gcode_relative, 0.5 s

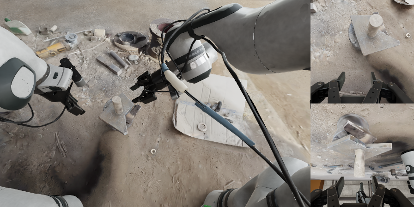R 417 51 238, -12 81 -57, -99 -15 -1, 66. L 354 265 239, 15 -19 -97, -79 -62 0, 62. Camera -5 -1 769, 58 -6 -81, -4 -100 5

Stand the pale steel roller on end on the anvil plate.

M2
